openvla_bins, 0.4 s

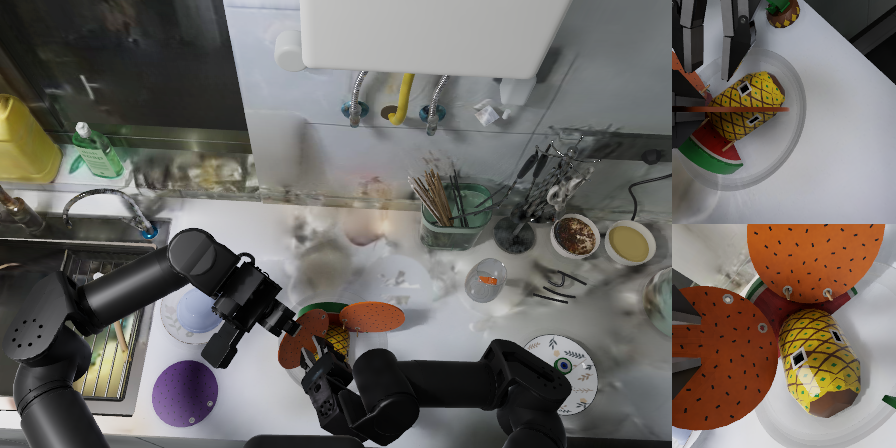R -43 245 1102, -29 -36 89, -65 75 9, 26. L -86 202 1099, 37 44 82, -72 -42 55, 4. Camera 1252, 2 -45 -89

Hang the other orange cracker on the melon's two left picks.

128 127 128 128 128 128 66 129 124 133 127 131 188 0
